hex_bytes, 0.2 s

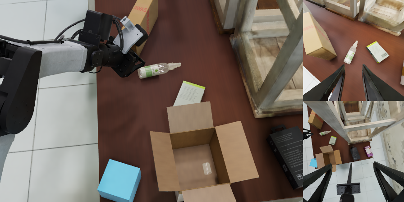R 360 354 273, 1 88 48, 100 0 -2, 98. L -53 694 548, 57 69 45, 63 -1 -78, 40. Camera 850, -1 86 51, 100 1 0

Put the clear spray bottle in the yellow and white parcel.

8008008008008008000007877759288218207E695A
